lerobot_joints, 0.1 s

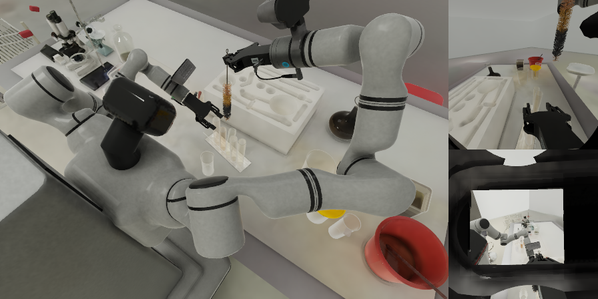R joints 56 58 -72 -84 -55 -93 152, 303 -47 548, 7 86 -50, 100 -8 0, 3. L joints -26 -110 75 86 102 89 -115, 351 38 216, 17 -83 -54, -99 -16 -6, 51. Camera -94 -313 902, 44 31 -84, 57 -82 0
{"right_j1.pos": 56.4, "right_j2.pos": 58.4, "right_j3.pos": -71.8, "right_j4.pos": -84.3, "right_j5.pos": -55.0, "right_j6.pos": -93.1, "right_j7.pos": 152.0, "right_grip.pos": 5, "left_j1.pos": -25.5, "left_j2.pos": -110.3, "left_j3.pos": 75.3, "left_j4.pos": 86.2, "left_j5.pos": 102.3, "left_j6.pos": 89.5, "left_j7.pos": -115.0, "left_grip.pos": 78}

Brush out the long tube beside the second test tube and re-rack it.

{"right_j1.pos": 56.4, "right_j2.pos": 58.4, "right_j3.pos": -71.8, "right_j4.pos": -84.3, "right_j5.pos": -55.0, "right_j6.pos": -93.1, "right_j7.pos": 152.0, "right_grip.pos": 0, "left_j1.pos": -23.3, "left_j2.pos": -112.2, "left_j3.pos": 76.1, "left_j4.pos": 89.9, "left_j5.pos": 103.4, "left_j6.pos": 88.6, "left_j7.pos": -115.7, "left_grip.pos": 80}
